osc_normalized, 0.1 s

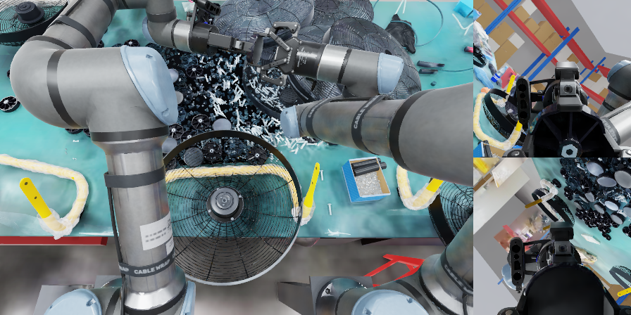R 590 -47 375, 43 89 -17, -69 20 -70, 66. L 591 -50 375, -40 -91 14, -61 38 70, 63. Camera 86 -5 819, 42 0 -91, 0 -100 0

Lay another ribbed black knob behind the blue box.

[0.000, 0.000, 0.000, 0.000, 0.000, 0.000, 0.39, 0.000, 0.000, 0.000, 0.000, 0.000, 0.000, 0.33]
